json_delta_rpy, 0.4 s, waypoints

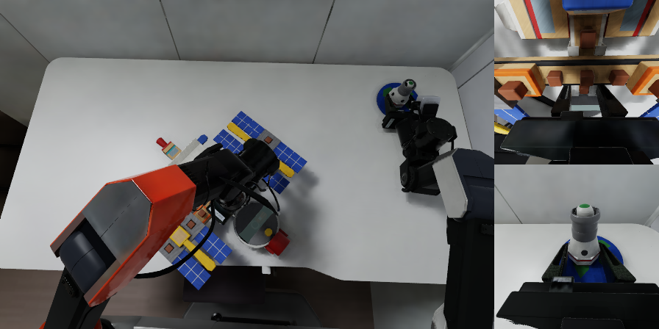R 621 -353 28, 98 9 -17, 9 -100 0, 50. L 294 61 38, 0 0 -100, 80 -60 0, 38. Camera 178 23 690, 32 2 -95, 8 -100 0

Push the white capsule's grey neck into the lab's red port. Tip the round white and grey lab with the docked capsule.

{"right": {"position": {"x": 1.0, "y": 0.9, "z": 10.2}, "grip": 0.07}, "left": {"grip": 0.01}}
